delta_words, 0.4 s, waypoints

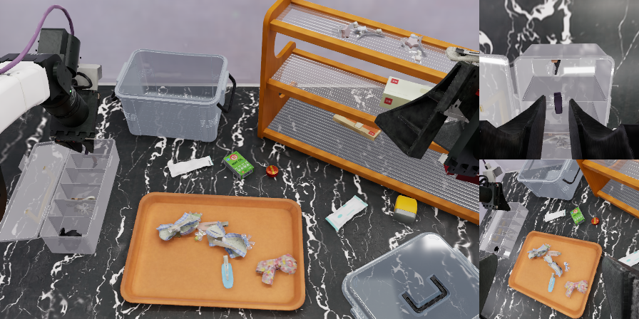R 204 373 376, -42 21 88, 82 49 28, 92. L -298 655 597, 0 91 42, 100 2 -4, 19. Camera 734, 0 76 65, 100 0 0

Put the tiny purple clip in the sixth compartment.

R right 0 tipaway 0 L right 4 up 20 away 23 tipaway 7 ccw 1 tipright 2 close 6
